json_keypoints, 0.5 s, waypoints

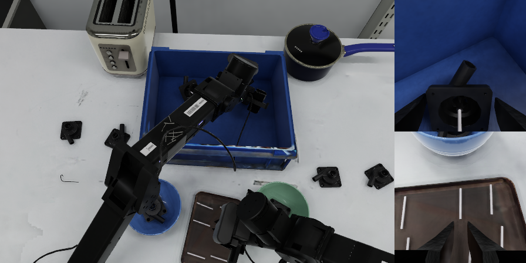R 166 -13 34, 20 60 -78, 95 -31 0, 15. L 535 -83 38, 57 -35 -74, -50 -87 2, 64. Camera 41 32 776, 44 1 -90, 3 -100 0
{"right": {"points": [142.3, -84.6, 127.3, 149.7, -7.3, 34.2, 182.6, -18.0, 34.3]}, "left": {"points": [466.6, -41.5, 126.7, 514.3, -119.9, 38.6, 556.5, -46.8, 36.9]}}

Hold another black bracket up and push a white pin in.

{"right": {"points": [142.4, -84.8, 127.2, 149.8, -7.3, 34.2, 182.5, -18.0, 34.3]}, "left": {"points": [445.2, 18.4, 223.4, 481.0, -51.3, 125.8, 526.8, 3.0, 129.7]}}
